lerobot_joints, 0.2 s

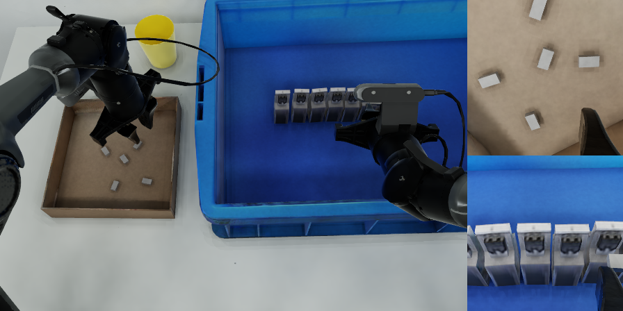R joints 34 96 -33 58 -34 -35, 367 -180 97, 84 -2 -55, -2 -100 1, 15. L joints -14 109 -78 -1 64 -71, 351 211 75, -1 0 -100, 84 -54 0, 27. Camera -19 -1 715, 45 7 -89, 3 -100 -6
{"right_j1.pos": 34.4, "right_j2.pos": 96.4, "right_j3.pos": -33.2, "right_j4.pos": 58.3, "right_j5.pos": -33.6, "right_j6.pos": -35.1, "right_grip.pos": 15, "left_j1.pos": -13.9, "left_j2.pos": 109.0, "left_j3.pos": -78.1, "left_j4.pos": -1.2, "left_j5.pos": 63.6, "left_j6.pos": -70.9, "left_grip.pos": 27}

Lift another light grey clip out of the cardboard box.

{"right_j1.pos": 33.4, "right_j2.pos": 98.2, "right_j3.pos": -33.7, "right_j4.pos": 55.3, "right_j5.pos": -33.9, "right_j6.pos": -32.2, "right_grip.pos": 12, "left_j1.pos": -12.3, "left_j2.pos": 111.7, "left_j3.pos": -78.3, "left_j4.pos": -1.0, "left_j5.pos": 62.9, "left_j6.pos": -72.8, "left_grip.pos": 28}
